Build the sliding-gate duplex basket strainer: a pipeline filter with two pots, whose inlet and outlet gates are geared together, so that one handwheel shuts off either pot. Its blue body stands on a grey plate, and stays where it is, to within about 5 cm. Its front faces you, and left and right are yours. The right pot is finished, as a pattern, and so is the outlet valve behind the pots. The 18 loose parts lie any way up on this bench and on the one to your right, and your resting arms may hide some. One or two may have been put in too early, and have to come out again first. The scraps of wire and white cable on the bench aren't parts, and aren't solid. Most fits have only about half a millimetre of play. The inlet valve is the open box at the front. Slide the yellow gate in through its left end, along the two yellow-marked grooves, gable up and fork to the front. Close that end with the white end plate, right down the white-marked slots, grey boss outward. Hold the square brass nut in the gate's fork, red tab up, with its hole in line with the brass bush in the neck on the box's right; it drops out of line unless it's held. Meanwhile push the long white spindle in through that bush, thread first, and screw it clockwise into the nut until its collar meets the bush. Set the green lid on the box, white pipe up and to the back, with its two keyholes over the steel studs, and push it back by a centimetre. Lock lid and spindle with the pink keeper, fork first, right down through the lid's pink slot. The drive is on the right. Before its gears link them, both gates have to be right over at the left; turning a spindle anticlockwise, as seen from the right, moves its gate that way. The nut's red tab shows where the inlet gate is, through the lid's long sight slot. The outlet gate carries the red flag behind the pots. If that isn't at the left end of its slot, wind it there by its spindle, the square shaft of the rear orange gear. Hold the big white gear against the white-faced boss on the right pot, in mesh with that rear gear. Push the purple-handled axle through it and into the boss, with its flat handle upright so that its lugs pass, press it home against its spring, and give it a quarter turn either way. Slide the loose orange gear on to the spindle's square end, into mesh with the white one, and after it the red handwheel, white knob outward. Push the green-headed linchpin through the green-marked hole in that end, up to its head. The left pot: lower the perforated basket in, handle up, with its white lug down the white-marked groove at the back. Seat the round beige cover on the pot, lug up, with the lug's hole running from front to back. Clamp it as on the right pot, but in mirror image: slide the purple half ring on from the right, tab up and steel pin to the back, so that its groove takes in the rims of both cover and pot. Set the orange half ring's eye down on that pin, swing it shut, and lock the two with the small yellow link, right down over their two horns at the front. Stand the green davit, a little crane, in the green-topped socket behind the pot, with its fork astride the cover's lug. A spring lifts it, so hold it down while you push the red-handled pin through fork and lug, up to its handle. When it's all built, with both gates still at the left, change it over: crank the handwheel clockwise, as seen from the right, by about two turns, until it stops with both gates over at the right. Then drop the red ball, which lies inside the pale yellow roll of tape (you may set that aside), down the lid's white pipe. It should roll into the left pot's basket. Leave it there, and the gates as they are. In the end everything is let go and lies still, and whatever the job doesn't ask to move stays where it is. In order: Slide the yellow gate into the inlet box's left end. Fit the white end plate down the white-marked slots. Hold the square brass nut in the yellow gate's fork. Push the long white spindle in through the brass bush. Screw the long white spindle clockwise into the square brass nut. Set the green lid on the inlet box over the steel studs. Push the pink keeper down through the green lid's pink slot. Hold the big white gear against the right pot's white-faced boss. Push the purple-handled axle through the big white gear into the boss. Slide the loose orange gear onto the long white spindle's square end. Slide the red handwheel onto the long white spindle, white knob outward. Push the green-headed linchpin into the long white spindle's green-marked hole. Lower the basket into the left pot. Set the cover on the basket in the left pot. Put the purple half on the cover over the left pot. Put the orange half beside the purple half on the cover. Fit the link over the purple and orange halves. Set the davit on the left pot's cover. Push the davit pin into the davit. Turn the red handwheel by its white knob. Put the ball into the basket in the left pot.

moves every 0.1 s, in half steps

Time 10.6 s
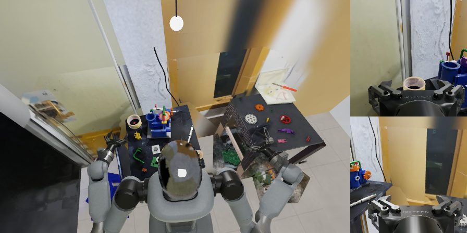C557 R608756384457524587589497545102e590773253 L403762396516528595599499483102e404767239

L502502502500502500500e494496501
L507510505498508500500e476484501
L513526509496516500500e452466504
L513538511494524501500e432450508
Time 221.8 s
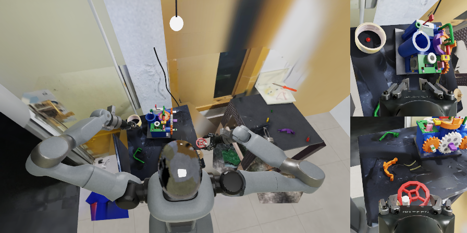C557 R533787382431571514517497598073e640709305 L433763400548584527587451497024e382648307

R443504476498478500490
R432502472498474500490
R432504472498472500490
R430506472498470500490
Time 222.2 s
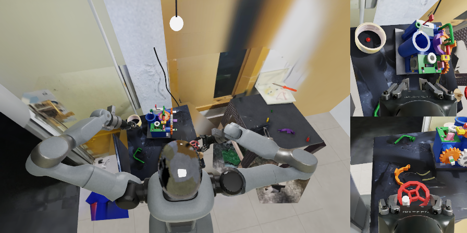C557 R520788377430571501499498600073e638708320 L433763400548584527587451497024e382648307

R439506475498474500490
R439506475498474500490
R437506475498470500490
R443504478498474500490e461482583
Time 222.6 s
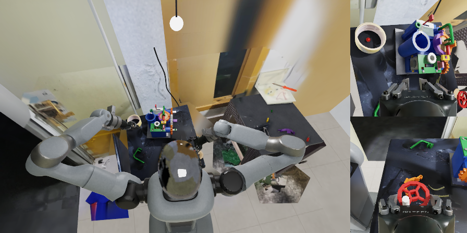C557 R507789372431571486479499598073e631707337 L433763400548584527587451497024e382648307

R443506480498474500490e453480584
R439510479500470500490
R452508481500476500490
R452510481498474498490
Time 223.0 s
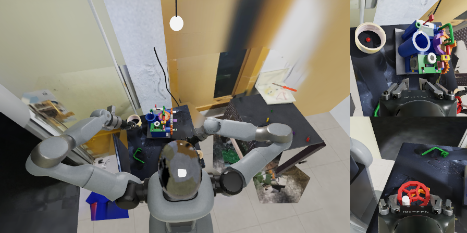C557 R497790368434570474463499593073e623704352 L433763400548584527587451497024e382648307

R441512479498466498490
R454508485500476500490
R456512487500484500490
R445516480500484500490e434492556
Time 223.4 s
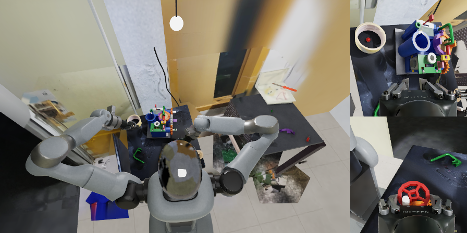C557 R486792364440570462446501584073e610705366 L433763400548584527587451497024e382648307

R447512480500484500490e435488552
R452520483500492498490
R444526484
R443526476
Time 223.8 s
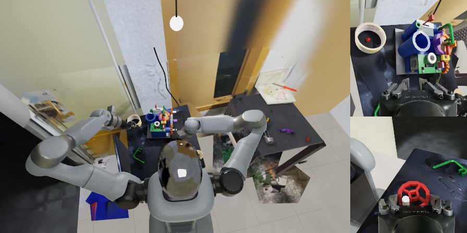C557 R474796360443571459442501581073e598705374 L433763400548584527587451497024e382648307

R460518482e458496523
R473522489e464492518
R481530496
R485528496
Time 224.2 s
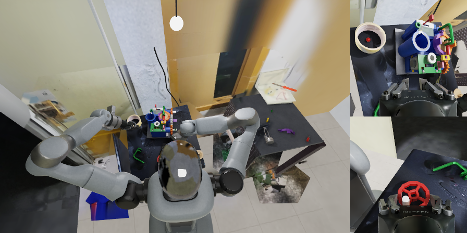C557 R468801358443571458442501581073e591706378 L433763400548584527587451497024e382648307

R487524493
R489520495e475490511
R492516497e475482511
R496514500
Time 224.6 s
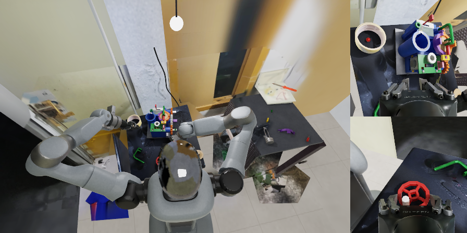C557 R466804356443570458442501581073e587705380 L433763400548584527587451497024e382648307

R494512501
R494510499
R494510497e483488506
R494510497e479484506
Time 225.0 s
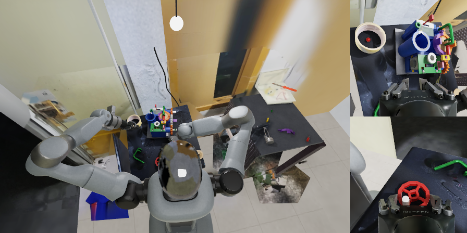C557 R465806356443570458442501581073e584705381 L433763400548584527587451497024e382648307

R498508500
R500504502
hold
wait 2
R498504502
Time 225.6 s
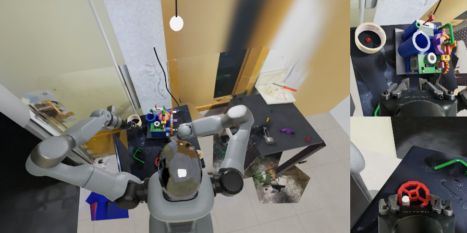C557 R465807356443571458442501581073e583704382 L433763400548584527587451497024e382648307

R500508502
R500512500
R500510498
R500508498e488488503
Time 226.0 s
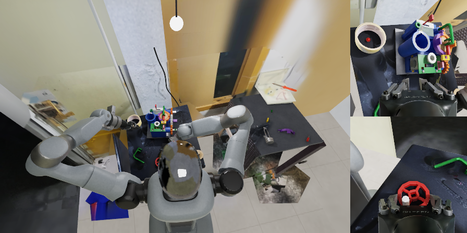C557 R465809356443570458442501581073e582704382 L433763400548584527587451497024e382648307

R500508498e486484504
R502508500
R502506502
hold
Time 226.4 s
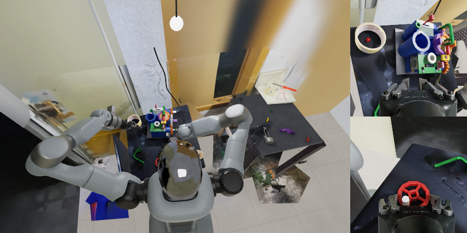C557 R465810356443571458442501581073e580703382 L433763400548584527587451497024e382648307

hold
hold
hold
R502502500500500500514
R502502500500500500512
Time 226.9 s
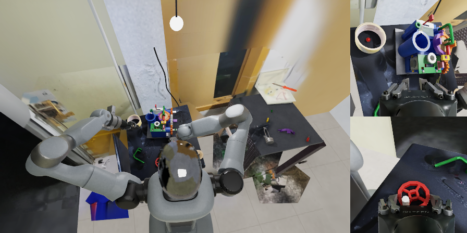C557 R465810356443571458442501581078e580703382 L433763400548584527587451497024e382648307

R500502500500500500509
hold
hold
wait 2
R509488505
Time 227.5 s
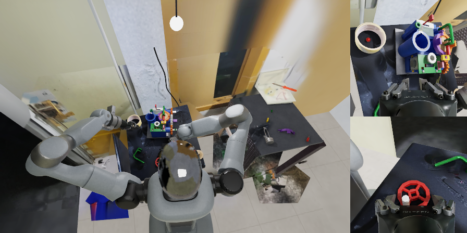C557 R465810356443571458442501581083e580703382 L433763400548584527587451497024e382648307

R517478510
R529462521
R535454526
R542442533507492495500
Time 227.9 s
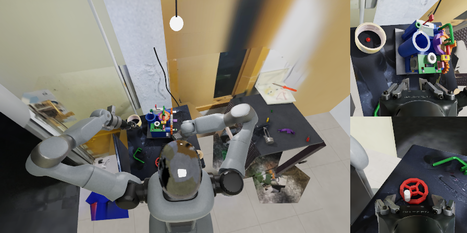C557 R471803360444571458441501580083e585697380 L433763400548584527587451497024e382648307

R547434537515482488500
R530442531521478488500
R514458520520478486500
R500478500520476484500
